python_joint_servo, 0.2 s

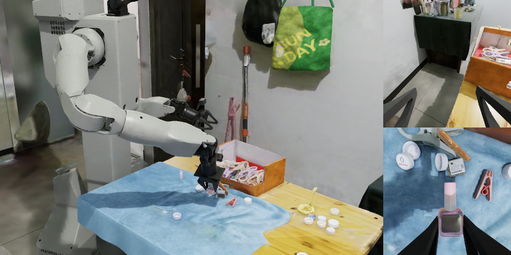R joints -63 -53 88 84 -16 -25 57, 600 -240 75, 0 30 -96, 100 -3 -1, 33. L joints -31 3 2 -127 3 25 0, 450 248 155, 95 2 -32, 1 -100 -1, 90. Camera 1060 -1711 889, -32 88 -34, 94 35 0
right.servo_j([-1.103, -0.920, 1.540, 1.459, -0.286, -0.431, 0.990])
right.gripper.move(0.033)
left.servo_j([-0.534, 0.054, 0.040, -2.215, 0.054, 0.443, -0.009])
left.gripper.move(0.090)

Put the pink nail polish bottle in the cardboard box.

right.servo_j([-1.118, -0.868, 1.515, 1.443, -0.312, -0.536, 0.977])
right.gripper.move(0.019)
left.servo_j([-0.533, 0.053, 0.035, -2.217, 0.051, 0.446, -0.011])
left.gripper.move(0.089)
